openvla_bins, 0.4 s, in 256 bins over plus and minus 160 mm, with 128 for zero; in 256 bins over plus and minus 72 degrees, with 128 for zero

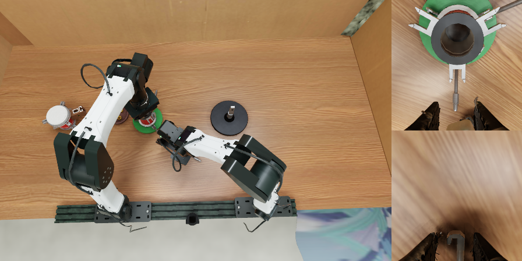R -51 87 910, -13 25 96, 44 -85 28, 26. L -177 -63 824, 1 33 94, 78 -59 20, 31. Camera 907, -1 -32 -95

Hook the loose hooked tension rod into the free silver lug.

128 128 129 128 128 128 60 128 129 128 128 128 128 84
